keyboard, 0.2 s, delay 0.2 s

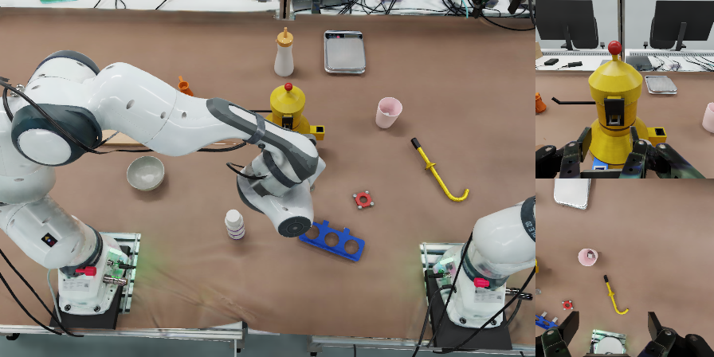R 533 703 776, 1 100 -10, 99 1 17, 84. L 47 940 584, -2 43 90, 100 0 2, 50. Camera 1158, -1 90 44, 100 1 0

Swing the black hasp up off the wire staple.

L> f3 w5
